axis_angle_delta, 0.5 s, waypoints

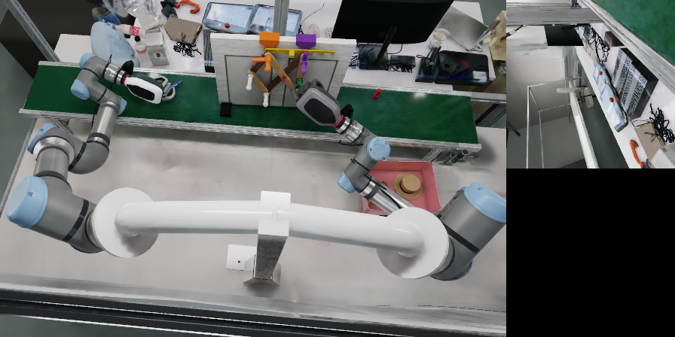R 663 -98 451, 69 51 -51, -2 72 69, 13, tips -36 114 196, -34 144 197, -24 122 123, -46 121 109, -64 115 91. L 786 473 224, 53 -43 -73, -63 -78 0, 14, tips 40 114 193, 37 144 194, 26 121 119, 47 120 105, 66 113 87. Camera -203 24 1623, 40 3 -92, 8 -100 0

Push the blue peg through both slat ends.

right position: 0.0 -0.1 0.1; rotation: -1.00 0.00 -0.04 0.3; gripper: 0.0; thumb: 0.0 0.0 0.0; index: 0.0 0.0 0.0; middle: 0.0 0.0 0.0; little: 0.0 0.0 0.0
left position: 0.2 0.2 3.4; rotation: 0.12 -0.78 0.61 0.7; gripper: 0.0; thumb: 0.0 0.0 0.0; index: 0.0 0.0 0.0
